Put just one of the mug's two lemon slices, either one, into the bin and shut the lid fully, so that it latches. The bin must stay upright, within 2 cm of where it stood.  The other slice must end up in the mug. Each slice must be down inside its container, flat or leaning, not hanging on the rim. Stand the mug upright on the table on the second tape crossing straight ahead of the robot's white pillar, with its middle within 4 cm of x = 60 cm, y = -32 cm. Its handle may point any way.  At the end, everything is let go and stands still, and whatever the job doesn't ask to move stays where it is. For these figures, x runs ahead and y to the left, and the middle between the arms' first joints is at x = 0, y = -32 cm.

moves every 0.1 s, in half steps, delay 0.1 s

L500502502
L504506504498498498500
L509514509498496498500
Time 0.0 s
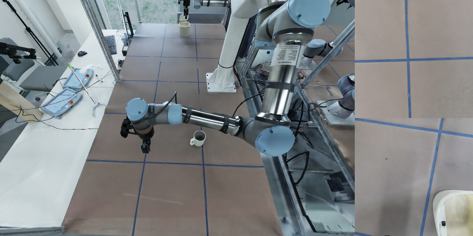C555 R518697728495600495484504599088 L465682336499600505506495600088

L515524517496492496500
L522534524494488494500
L528542532489484493500
L537552537487480491500
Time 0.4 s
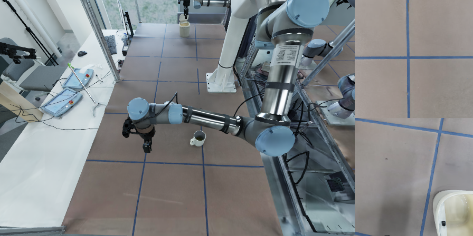C555 R518697728495600495484504599088 L467685337501600503502497600088

L543560543485478489500
L552566548481474489500
L558570552479472489500
L564574557477470492500
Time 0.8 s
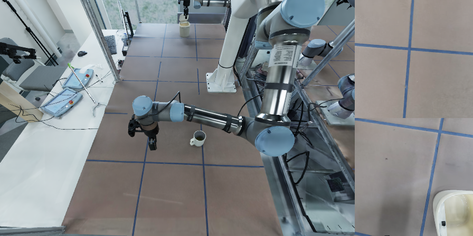C555 R518697728495600495484504599088 L472692342505600497493503600088

L572574559475468492500
L579576562473466494500
L583574564472464496500
L589572566472462498500
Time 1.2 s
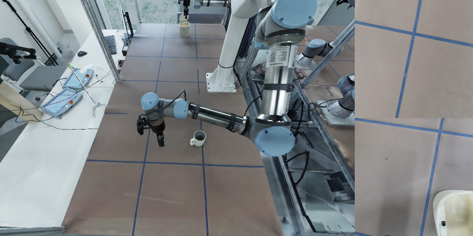C555 R518697728495600495484504599088 L480701349510599488480514597088

L593570565470462502500
L597564567470462506500
L599560567471462508500
L601554567471462512500
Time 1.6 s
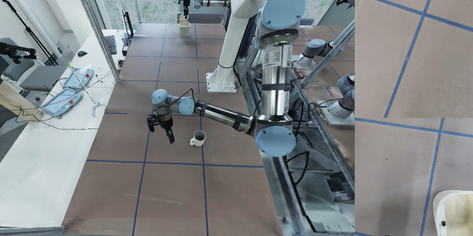C555 R518697728495600495484504599088 L491710357513597478465525590088

L601548567471462514500
L601542567473462518500
L601534565474462522500
L601528565476464524500
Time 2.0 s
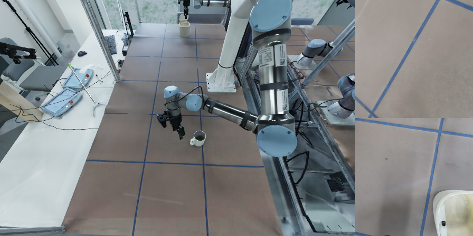C555 R518697728495600495484504599088 L503716364512594468450534580088

L599520565480464528500
L597514565482466529500
L593508563486466531500
L589502564488466531500
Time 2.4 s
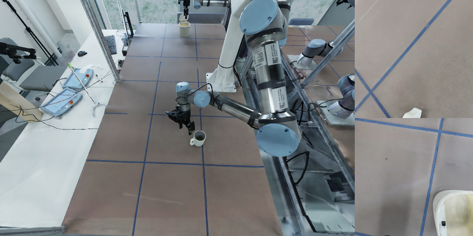C555 R518697728495600495484504599088 L515719372508592461435534568088

L585496562492468531500
L581492562494468531500
L577488561496470530500
L572484559498470530500
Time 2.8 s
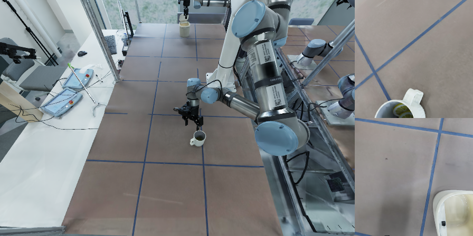C555 R518697728495600495484504599088 L526719379502590457422528556088

L568482557502472530500
L562480556504472530500
L558478554506474528500
L554478550506476526500
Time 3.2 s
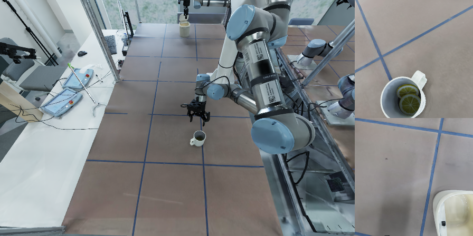C555 R518697728495600495484504599088 L534717386496590457413518546088

L548478549508478522500
L543478545507480520500
L537478539507482518500
L531480536507484516500
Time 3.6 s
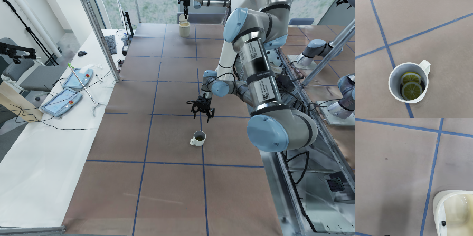C555 R518697728495600495484504599088 L540715392491591459408508538088

L526484530507486514500
L520486525507488510500
L515490517505492508500
L509494511504494504500
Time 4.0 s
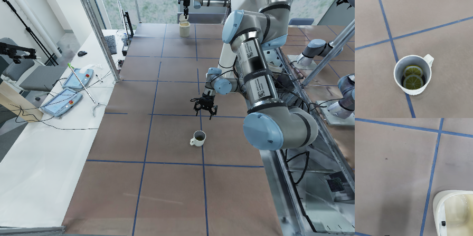C555 R518697728495600495484504599088 L543713395488591460405502532088

L505496508
L502498504
hold
hold
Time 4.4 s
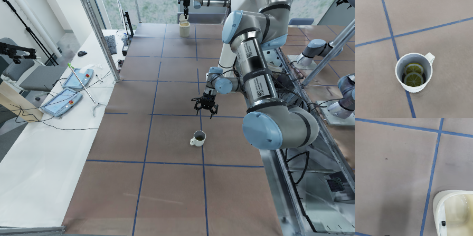C555 R518697728495600495484504599088 L544712396488591461405500531088

hold
L500508494486500505500
L499518488473500508500
L497526482461500513500
L496534478453500515500
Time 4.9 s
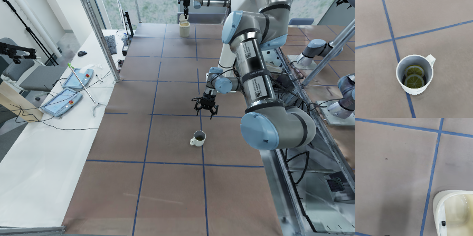C555 R518697728495600495484504599088 L544713395487589457405500530088

L496538474447502518500
L496538474445502518500
L496538474445502518500
L496538476443502518500
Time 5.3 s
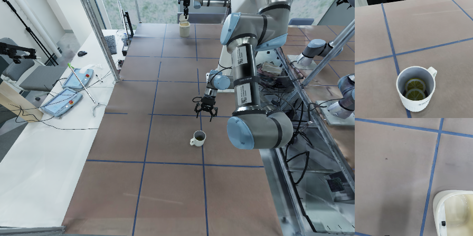C555 R518697728495600495484504599088 L544717392481577440405500530088

L496538476443502518500
L496538476443500518500
L496536476445500518500
L496536478447500518500
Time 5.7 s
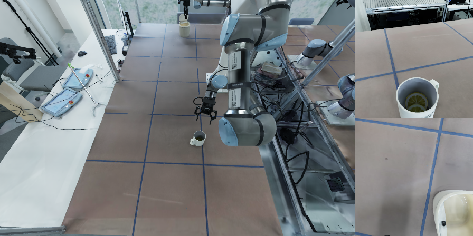C555 R518697728495600495484504599088 L543722389476560423405500530088

L497526484459500513500
L497526484461502513500
L497524486463502511500
L497524486465502511500
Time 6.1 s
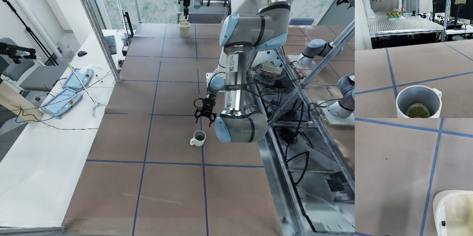C555 R518697728495600495484504599088 L543726386473542414405500530088

L497524488473500508500
L497524490480500505500
L497524492488500505500
L498524494492500503500
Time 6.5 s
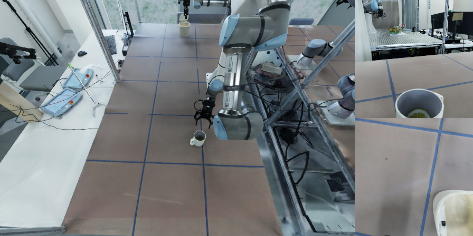C555 R518697728495600495484504599088 L542729384471530409405500530088

L498522494
L498520496
L498518496
L498516498
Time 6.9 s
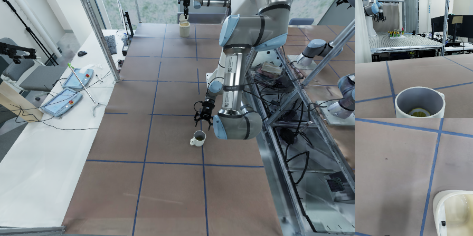C555 R518697728495600495484504599088 L542731383471528408405500530088

L498516498
L498514498
L498514498
L498512498498500500500
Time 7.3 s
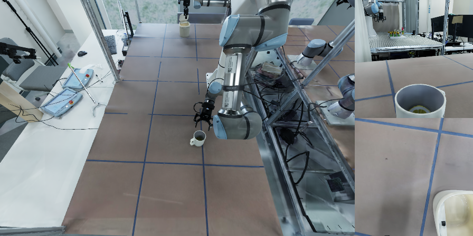C555 R518697728495600495484504599088 L542733383471528408405500530088

L498510498
L498510498
L498508498
L498508498
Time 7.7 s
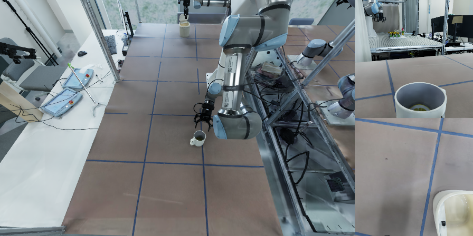C555 R518697728495600495484504599088 L542734383471527408405500530088

L498508500
L498508500
L498508500498500502500
L498508498
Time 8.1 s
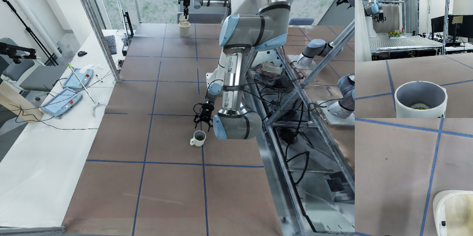C555 R518697728495600495484504599088 L542735382471527408405500530088

L498508498
L498508498
L498506500
L498506500
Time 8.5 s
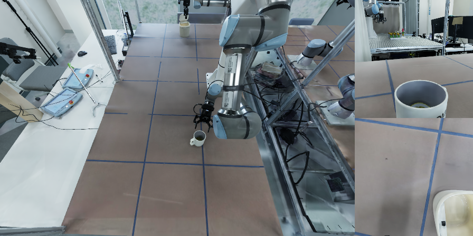C555 R518697728495600495484504599088 L542736382471526408405500530088

L498504502
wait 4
L495504490
L492506478
L490508471
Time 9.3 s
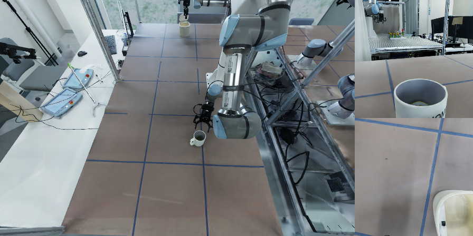C555 R518697728495600495484504599088 L542737382471526408405500530088

L487510463
L487510461
L489510463
L490508467
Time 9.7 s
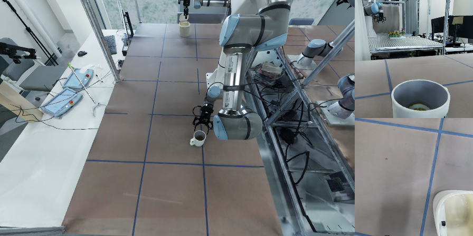C555 R518697728495600495484504599088 L540738378471526408405500530088

L492506471
L492506473
L492504475
L494504476
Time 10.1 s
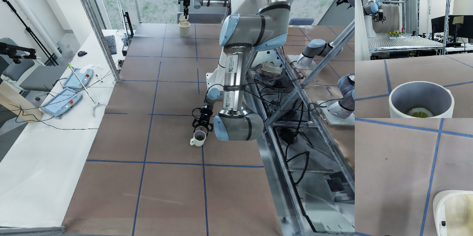C555 R518697728495600495484504599088 L539739375471526408405500530088

L494504478
L494504478
L495504480
L495504482
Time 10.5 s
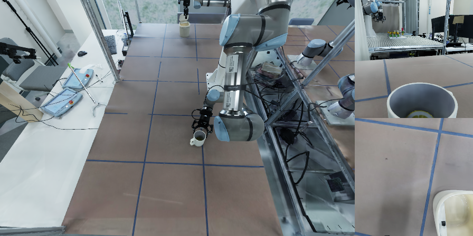C555 R518697728495600495484504599088 L538739373471526408405499530088

L497502484
L497502484
L497502486
L497502488
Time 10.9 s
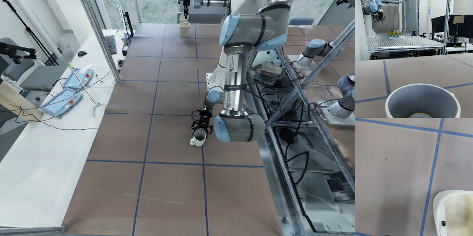C555 R518697728495600495484504599088 L538740371471526408405499530088

L497502488
L497502488
L497502488
L497500488
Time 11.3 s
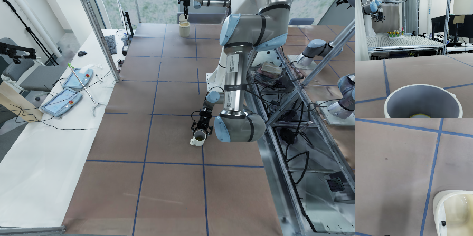C555 R518697728495600495484504599088 L538740370471526408405499530088

L497500488
L497500490
L497500490
L497502490
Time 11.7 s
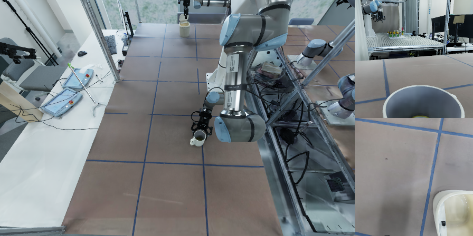C555 R518697728495600495484504599088 L537740369471526408405499530088

L497502490
L499502490
L499500492
L500500494
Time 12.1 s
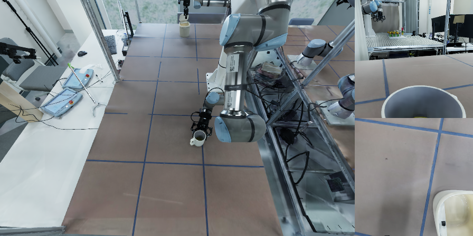C555 R518697728495600495484504599088 L537741368471526408405499530088

L500498496
L500498496
hold
hold
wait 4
